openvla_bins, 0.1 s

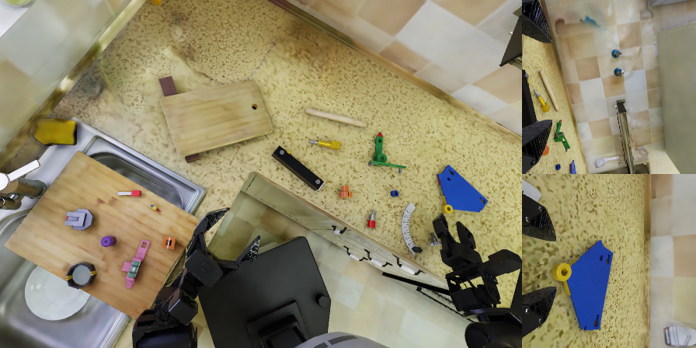R 593 142 833, 27 -66 70, 90 43 5, 59. L -32 106 611, 69 -72 9, 70 69 16, 92. Camera 799, 14 -19 -97

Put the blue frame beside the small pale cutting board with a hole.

129 129 128 128 128 131 163 129 129 128 128 128 129 255
